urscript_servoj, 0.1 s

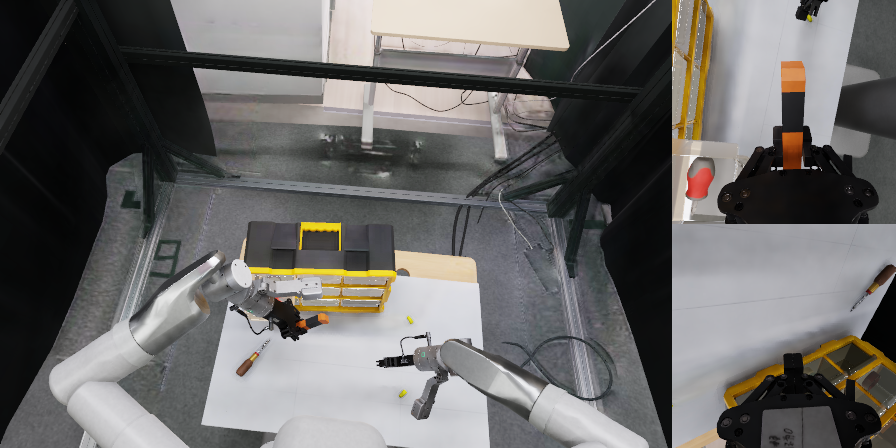R joints 82 64 -111 -114 -49 -37 15, 314 -112 146, 3 59 -81, -24 79 56, 0. L joints -79 58 69 -114 -49 67 -61, 337 103 334, -4 -54 -84, -95 -23 19, 16. Camera 56 15 1346, 48 3 -87, 10 -99 2
servoj([1.4284, 1.1224, -1.9309, -1.9815, -0.8591, -0.6396, 0.2615]) # right
rq_move(255) # right
servoj([-1.3861, 1.0202, 1.2019, -1.9852, -0.8542, 1.1675, -1.0641]) # left
rq_move(197) # left

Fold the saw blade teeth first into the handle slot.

servoj([-1.6635, 0.9945, 1.4652, -1.9108, -0.7034, 1.1055, -1.2371]) # left
rq_move(255) # left
